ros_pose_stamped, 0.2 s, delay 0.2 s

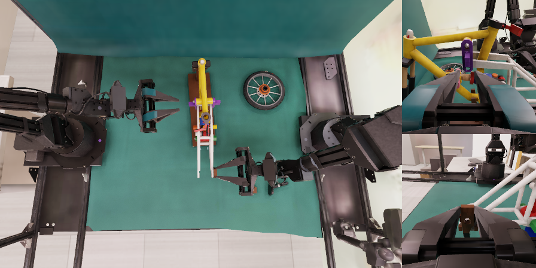R -124 -44 126, -5 100 0, 100 5 3, 19. L 65 89 228, 5 -100 3, -99 -6 -14, 21. Camera -150 25 793, 22 -2 -97, 0 -100 2
right_pose: {position: {x: -0.1235, y: -0.0444, z: 0.1256}, orientation: {x: -0.482, y: -0.520, z: -0.495, w: 0.503}}
right_gripper: {position: 0.0192}
left_pose: {position: {x: 0.0649, y: 0.0888, z: 0.2277}, orientation: {x: 0.471, y: -0.515, z: 0.553, w: 0.455}}
left_gripper: {position: 0.0207}

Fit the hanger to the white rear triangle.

right_pose: {position: {x: -0.1220, y: -0.0432, z: 0.1207}, orientation: {x: -0.480, y: -0.520, z: -0.496, w: 0.503}}
right_gripper: {position: 0.0000}
left_pose: {position: {x: 0.0649, y: 0.0888, z: 0.2277}, orientation: {x: 0.471, y: -0.516, z: 0.553, w: 0.455}}
left_gripper: {position: 0.0210}
